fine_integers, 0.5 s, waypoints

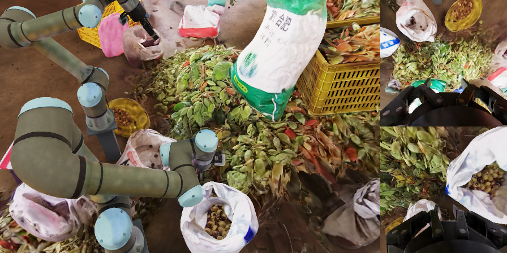R 377 -204 423, 4 16 -99, -39 -91 -17, 44. L 378 412 749, 49 1 -87, 0 100 1, 88. Camera 135 -687 1368, 24 60 -76, 93 -36 1
37731,-20369,42258,-29122,5918,-104,4447,37833,41233,74913,33,26244,87,8759

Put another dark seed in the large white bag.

34059,-1282,29150,-30724,646,340,4380,37833,41232,74914,34,26244,86,8760
